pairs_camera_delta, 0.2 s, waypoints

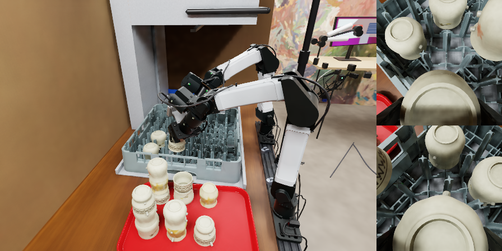R -30 1 936, -53 84 11, -50 -41 76, 67. L -40 46 824, -39 44 81, 80 -27 53, 57. Camera 624, -2 -87 -49

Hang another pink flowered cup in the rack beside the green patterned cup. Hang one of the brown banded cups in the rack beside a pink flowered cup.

R: position x=-3 y=-18 z=+13 rotation rx=-0.1 ry=-5.0 rz=+1.9 grip=-41 | L: position x=-15 y=-8 z=+27 rotation rx=+0.2 ry=+0.3 rz=-0.4 grip=-41
